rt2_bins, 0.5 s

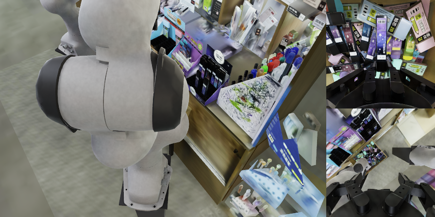R 184 -102 429, -1 -3 -100, -54 -84 3, 85. L 225 78 -199, 7 1 -100, -9 100 0, 22. Camera -125 -739 925, 27 52 -81, 88 -47 0

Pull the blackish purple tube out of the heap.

0 128 128 128 128 128 128 0 128 128 127 128 128 128 255
